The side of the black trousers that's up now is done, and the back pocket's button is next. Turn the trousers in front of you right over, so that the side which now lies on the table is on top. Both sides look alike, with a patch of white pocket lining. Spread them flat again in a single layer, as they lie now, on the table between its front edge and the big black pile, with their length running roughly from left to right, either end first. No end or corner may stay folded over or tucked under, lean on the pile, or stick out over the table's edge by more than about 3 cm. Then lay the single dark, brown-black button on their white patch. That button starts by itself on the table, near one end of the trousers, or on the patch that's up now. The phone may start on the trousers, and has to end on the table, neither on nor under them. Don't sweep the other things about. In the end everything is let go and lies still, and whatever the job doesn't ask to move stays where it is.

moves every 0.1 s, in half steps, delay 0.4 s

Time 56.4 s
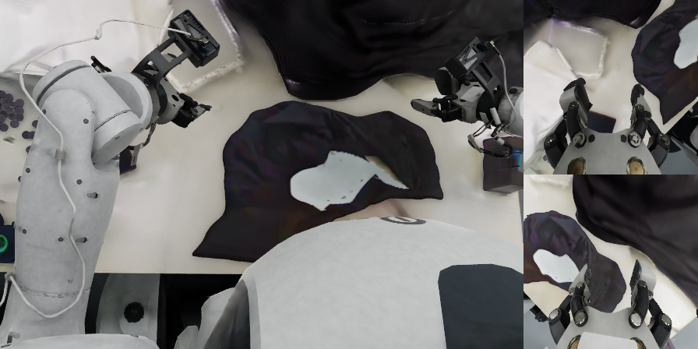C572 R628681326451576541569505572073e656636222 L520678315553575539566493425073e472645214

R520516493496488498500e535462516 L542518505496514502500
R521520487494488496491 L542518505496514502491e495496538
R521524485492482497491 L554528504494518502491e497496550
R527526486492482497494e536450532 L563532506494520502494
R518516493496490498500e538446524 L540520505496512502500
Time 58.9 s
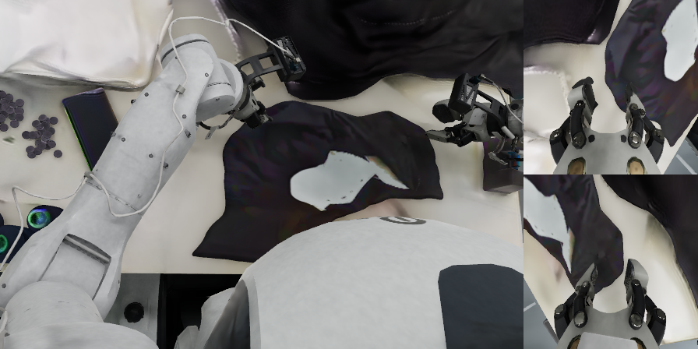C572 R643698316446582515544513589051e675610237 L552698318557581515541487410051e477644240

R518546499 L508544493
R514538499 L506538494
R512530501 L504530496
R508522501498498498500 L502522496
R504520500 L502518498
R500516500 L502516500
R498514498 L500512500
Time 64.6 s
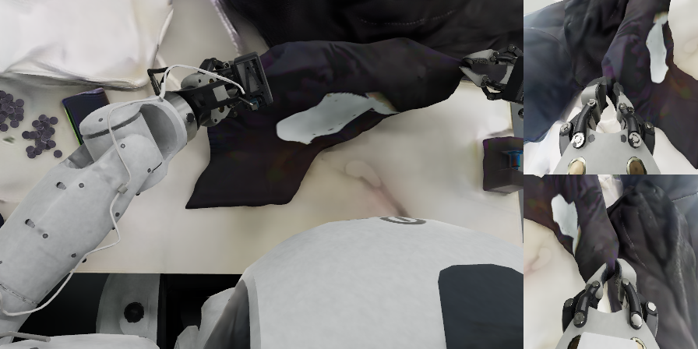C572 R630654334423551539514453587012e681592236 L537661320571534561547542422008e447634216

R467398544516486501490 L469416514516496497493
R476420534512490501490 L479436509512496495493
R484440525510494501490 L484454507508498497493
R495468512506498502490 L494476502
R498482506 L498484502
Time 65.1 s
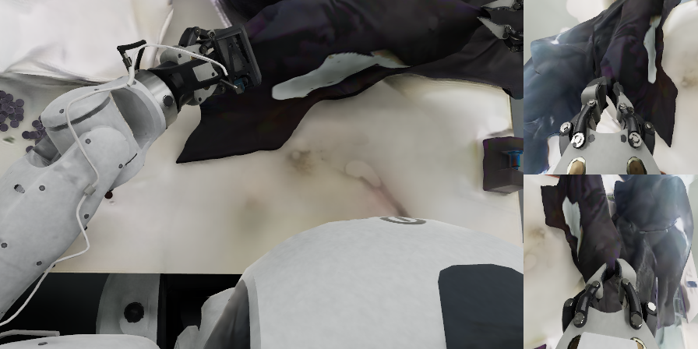C572 R621631344419548534501444583012e679594242 L529642323570525567550550429008e443630214

R500490504 L500490502
R500490502 L500490502
R500490502 L500490502
R500490502 L500490502
R502492502 L500492500
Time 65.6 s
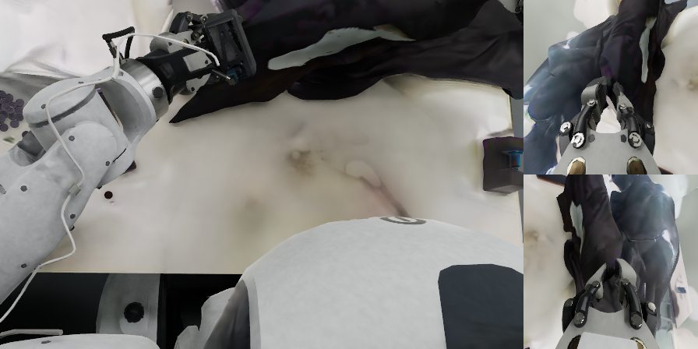C572 R619625347418547534499441581012e677595246 L527638324569523568551551431008e441629214

R500494500 L500494500
hold
hold
hold
hold
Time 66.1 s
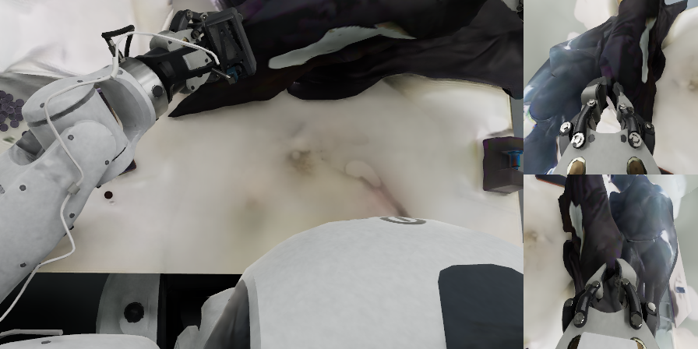C572 R619624347418546534500440580012e678595246 L527637324569522569551551431008e441629214

hold
hold
hold
hold
R490496507500498502490 L492488501500498502493
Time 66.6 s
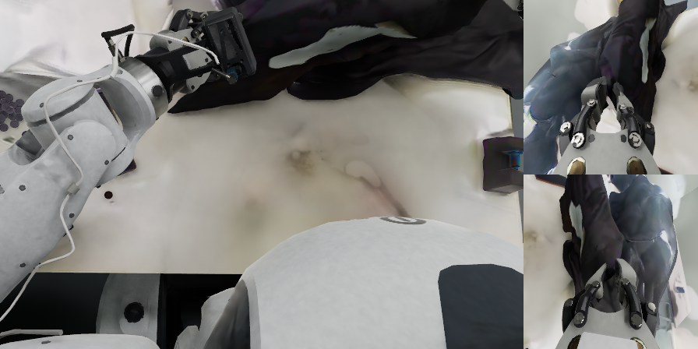C572 R619624347418546534500440580012e677596246 L527637324569522569551551431008e441629214

R481492511498498504490 L482478501500496504493
R482504505498492504490 L485484485500496506493
R488518497498486506490 L492496468500496506493
R503536488498484504490 L509520453500496506493
R513546481500484502490e499492510 L520536447
R517544481498488500490e500488506 L527538448498500502493
R519544481498490498490 L531538450498498502493
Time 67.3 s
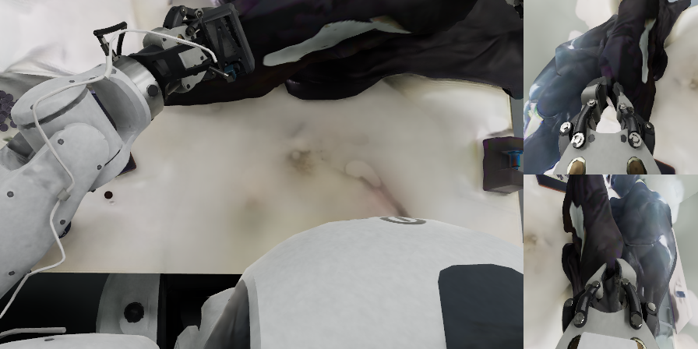C572 R616624347415543529497440580012e676597249 L524633322567524570552553433008e440627211

R521544481500488500490 L535542448500494500493
R519548481498488500490 L536546445498494500493
R521548483498490500490 L537548447
R523548480500490500490 L537548449498496500493
R525550480500492500490 L537550451498494500493
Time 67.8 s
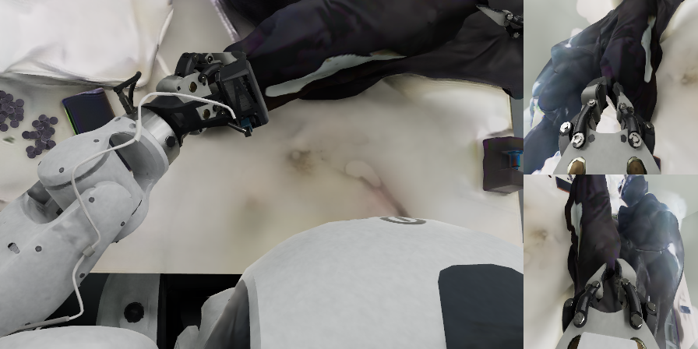C572 R619633342411541518488439578012e675597252 L530641310563524574552557437008e441625201

R527554478498494498490 L539552449494496498493
R528556474498492498490 L539552451494498498493
R526554474500492500490 L537552453494500498493
R528556472500494500490 L535556454492500501493
R530558466 L535556454492502501493
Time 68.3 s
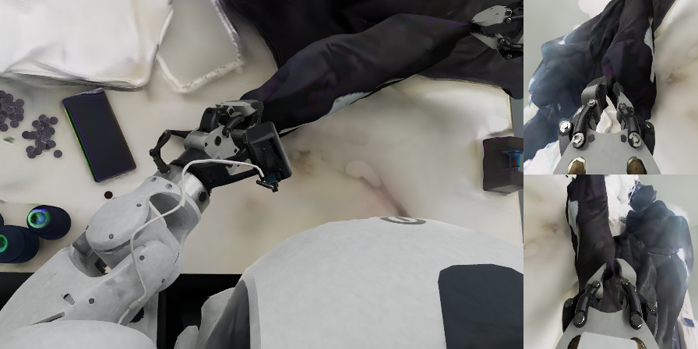C572 R625644338409541511481438576012e673599254 L538652299560524576555557439008e446626193

R528556468498496498490e498502502 L533552456492502499493
R527554460e502500496 L527550458492506501493
R527554454 L527550456490510501493
R527550454 L523550458490510501493
R527552450498500500490 L519550461490510501493
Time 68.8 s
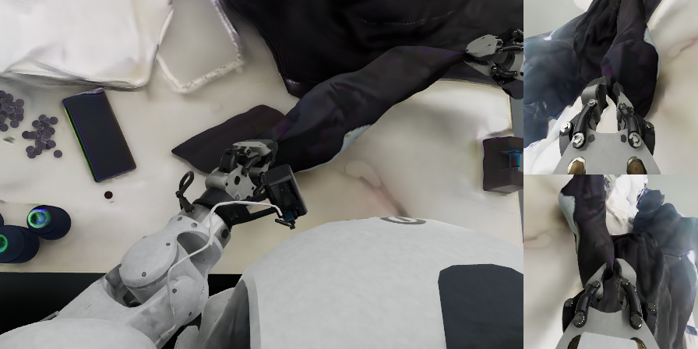C572 R631656331409540506477436573012e673602254 L547664288560527575555554436008e451628189

R524552446 L517550461490512501493
R526554444498502500490 L517550461490514503493
R522552442 L512548463490514505493
R522552438498504498490 L508546463490516505493
R518546443 L506540468492516503493
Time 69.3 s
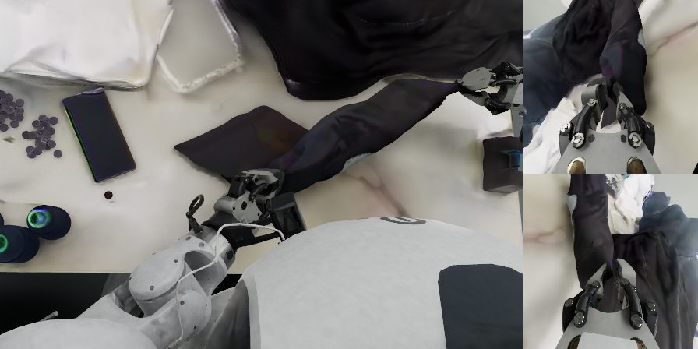C572 R637667320408540506476435572011e674602250 L552674279567531567549549428007e451628189

R516544439498506498490 L502538470492516505493
R512544435498506500490 L498536470492518507493e491498509
R510540435496504500490 L496532474494516504493
R508540437498504500490 L497530478494514504493
R509544431498506498490 L496532474492518507493
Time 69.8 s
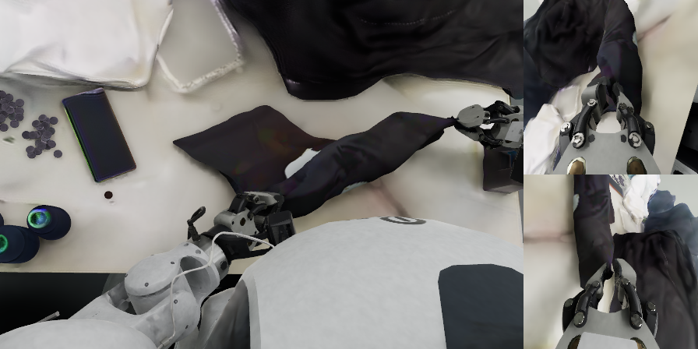C572 R641678308409539510479433571011e676603244 L554684271575537555537545419007e450628191

R512544433496504498490 L496530476494516506493
R507546427494504498490 L494532474492516507493
R505546424496504498490 L498534470490520507493
R502538434494502498490 L496528476494514506493
R500534438494504498490 L492532476493514509493
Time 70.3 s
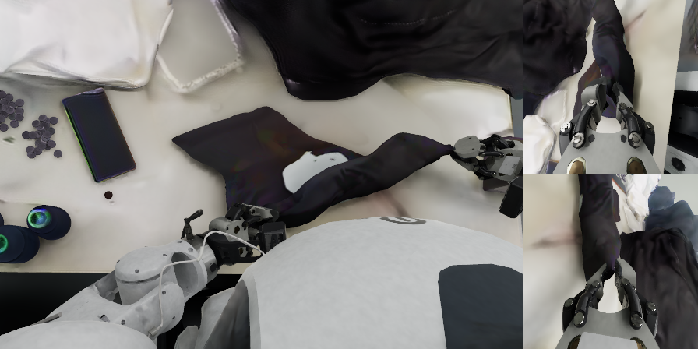C572 R644685294409538516483431571011e678601237 L553690265580543542524542412007e447628194

R498536434498504498491 L490536469487520511494
R499542422496504496491 L486540467487522513494
R499540428494504496491 L482542469489520513494
R500530444494504498491 L484536475491514511494
R499522458 L491522483492510507494
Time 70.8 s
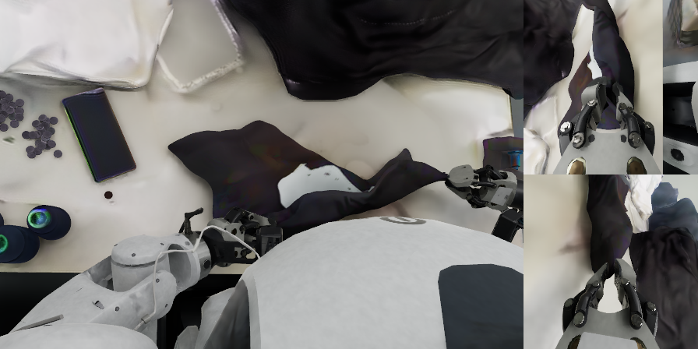C572 R645692282410538521486430570010e679601233 L554693261584547527509537408007e445628199

R499520462496502498492 L497516486494510504500
R500500500500500500492 L500500500500500500500
R500500500 L500500500500500500500
L500504494
R499506490 L498506496
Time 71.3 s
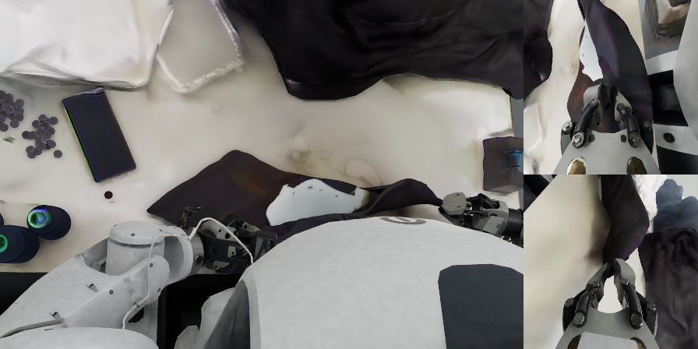C572 R645698271411539523488430571009e679600231 L551700256583554513495530405000e444629203

R499504490 L498506496
R499504490 L498506494
R499504490 L500506496
R499504492 L500504496
R500502494
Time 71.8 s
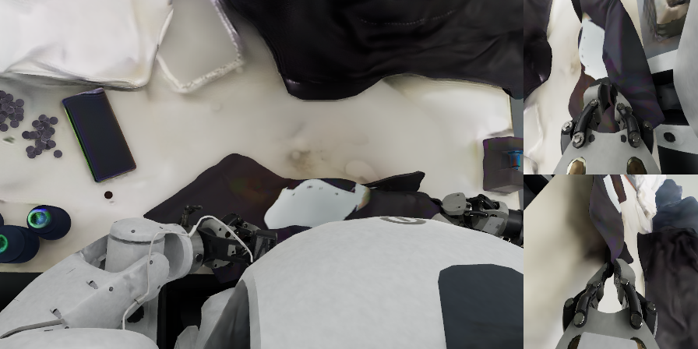C572 R645698272411539524488430570009e679601231 L551699256583553514496531405000e444629203

R500502494
R500502496
hold
hold
hold
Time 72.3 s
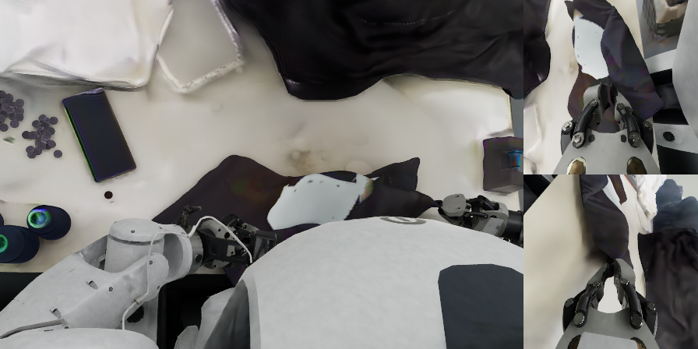C572 R645698272411539523488430571009e679601231 L551699256583554513495531405000e443629203

R499512488 L496490506500500500514
R500524476 L491480513500500500511
R500530470 L489476519502500500517
R502532470 L487478519502500500510
R503518482500502498514 L489486517496494502508
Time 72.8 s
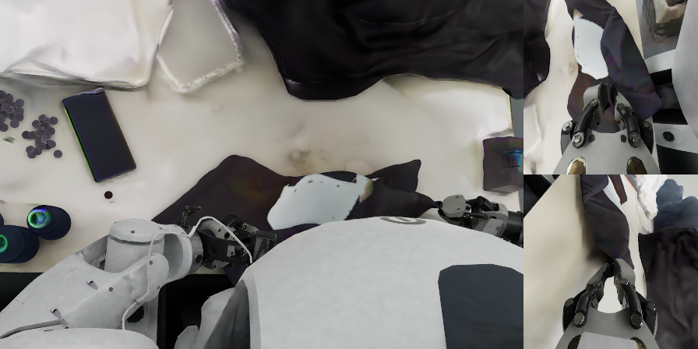C572 R645698271411539523488430570009e679601231 L551699256583554513495530405002e443628204

R503508490500502498511 L491494519494490504500
R514498495500500500529 L493494518490486505500
R524494496500500500522 L491494521488482505500
R542488499500502498518 L491492523488480505506
R552480499498504498507 L491494521486482505506
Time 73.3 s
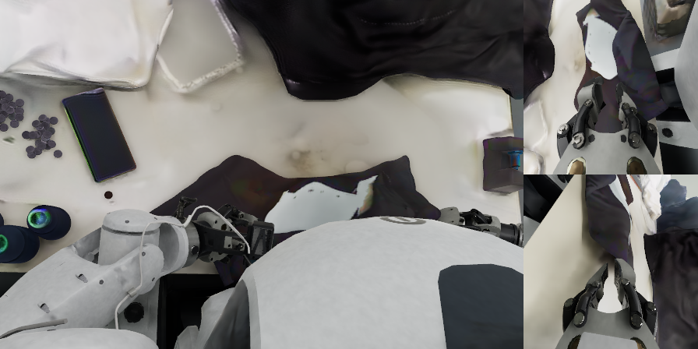C572 R645704265411540523487430571019e678605231 L548696259582556514497528404021e442627203

R541476511489510489505 L491492523486482505507
R524476522483516483500 L492494525488482505500
R506468532481518483500 L491492523488482505505
R500468532479520481500 L491494523488480505500
R496464536479520481500 L491492523488480505505
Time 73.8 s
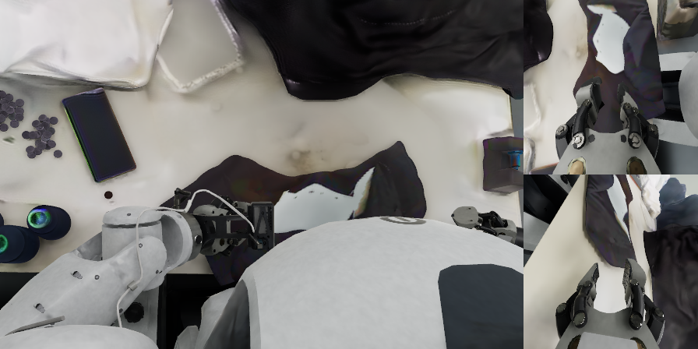C572 R654701264413544524487435575045e679600230 L545695264575563519512515402027e445628200

R497462538479518481500 L491494523488480505500
R497464538479518481500 L492492525488482505505
R497466540479520481500 L491492523486482505500
R491478545479522487500 L490492525488480505505
R487486547478522493500 L490492527490480505500
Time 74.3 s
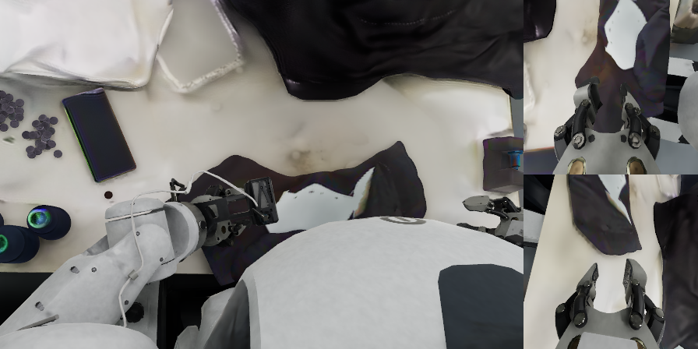C572 R655694270428564526493455589046e682583226 L543695269568570524528505404034e449631197

R483496549476522498500 L492494525488482505505
R484500553476524500500 L492494525488482505500
R482502553476524500500 L490492527488480505506
R482502553476524500500 L490492525488480505500
R482502553478524499500 L492494527488482505505
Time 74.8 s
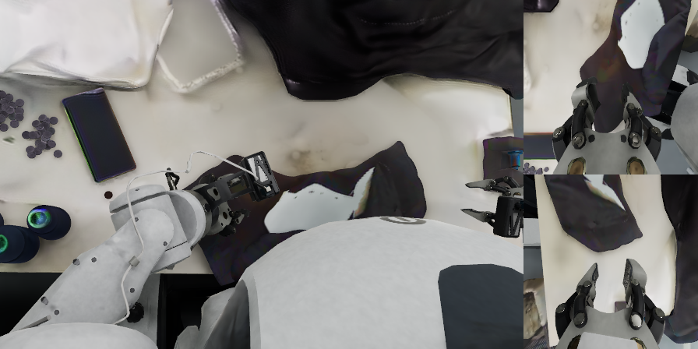C572 R654691279440577521508479598046e682575224 L541694273560576524543495410040e455634196

R484502553478524499500 L492496527488482505500
R490498537488514499500 L493496520494488502500
R490502531492508501500 L493506520
R492510525490510501500 L489516523498496500500
R488510531492510501500 L487516523
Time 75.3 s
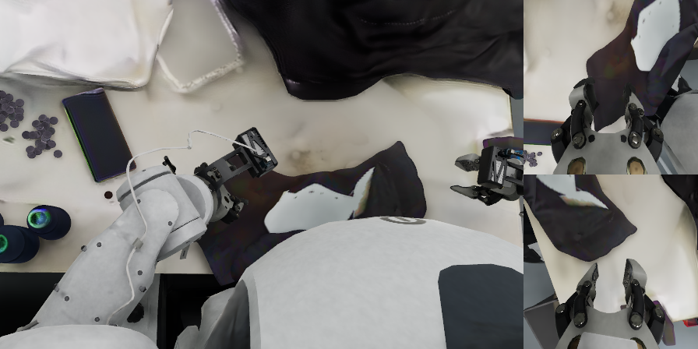C572 R650693289445582514531504595046e682581227 L538694279551583524558487419048e461638197

R492506525492508499500 L491512519
R491504519 L493510515
R493506515 L495506512e510504501
R495508510 L497504510e510504499
R497506510500502500500 L497506508
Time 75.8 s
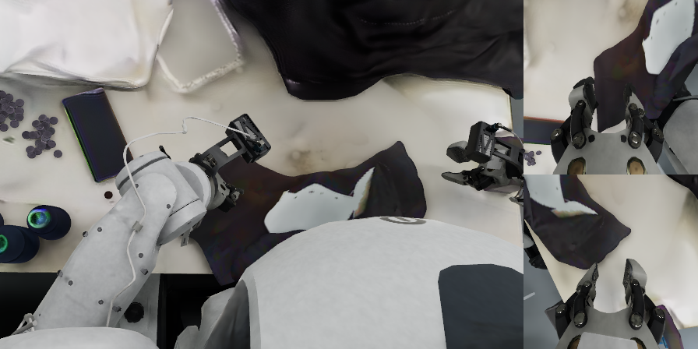C572 R647695294446584510538513592046e682587230 L536697283550583524560486421048e463640200

R497506508 L495506508
R497508508 L495506510
R497504508 L497502508
R500502506 L498500506
R502500504 L498498506
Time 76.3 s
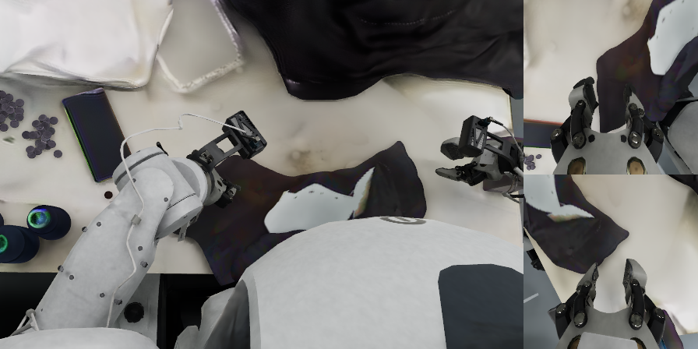C572 R646698296446584510539514591046e681590231 L536699284550583524560486421048e464640201

R500498504 L498498504
R500498504 L498498504
R500498504 L498498504
hold
hold
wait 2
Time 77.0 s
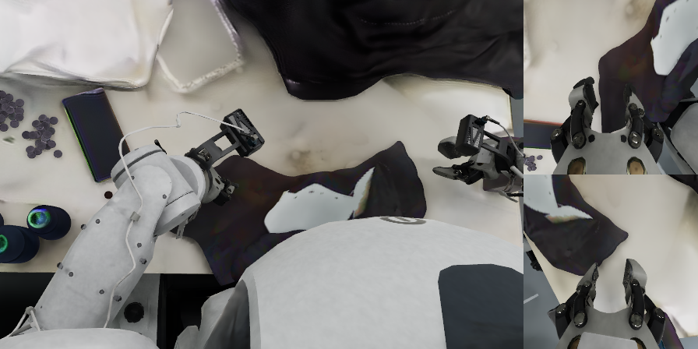C572 R645698297446584511539514591046e681591232 L535699285550583524560486421048e464640201

R494504500500512500500 L500504502
R490510501500524498500 L498508502
R485518489498530498500 L496514504500500502500
R483520487498534498500 L494518504500502504500
R481522485496536498500 L496518504
R479522487498536498500 L498518502500504502500
R479522487498534498500 L498518502
R479522485496534498500 L498518502500504502500
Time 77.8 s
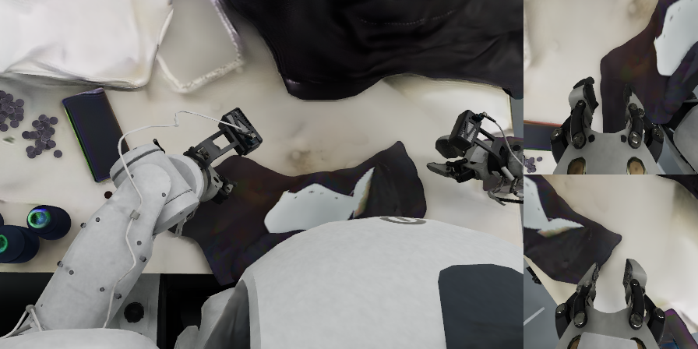C572 R643701299452584524559511580046e682589230 L534701286550583524560487421048e464641202

R483526487498526498500 L498522502
R483526489498516500500 L498526500
R489520493498508500500 L498520498
R494516494 L500516496
R498516496 L502514498
